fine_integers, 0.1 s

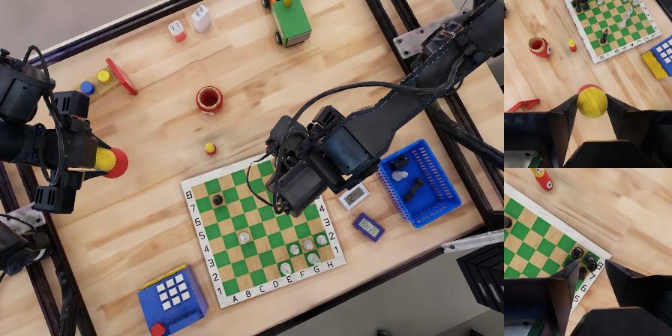R -63 -103 66, 23 13 -97, 48 -88 0, 38. L 68 222 146, -21 -36 -91, -87 50 0, 40. Camera -115 16 704, 10 -5 -99, -42 -91 0
-6334,-10289,6582,-29572,-7479,-3896,3834,6768,22217,14582,13810,-23795,3004,3981

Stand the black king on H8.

-6224,-10297,9181,-29520,-7640,-3866,3934,6772,22226,14573,13834,-23793,3001,2618
